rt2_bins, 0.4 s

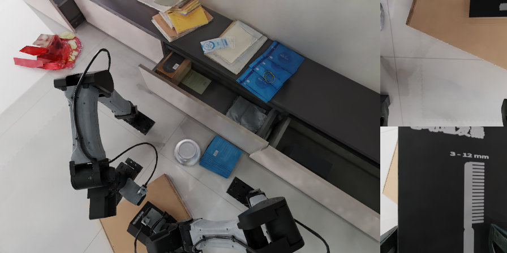R -321 -67 177, -44 39 -81, 89 5 -45, 74. L -220 110 278, 1 -8 -100, -100 -5 -1, 98. Camera -103 -79 959, 26 18 -95, 57 -82 0

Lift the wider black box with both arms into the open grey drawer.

0 144 131 134 127 179 124 67 128 128 128 128 128 128 0
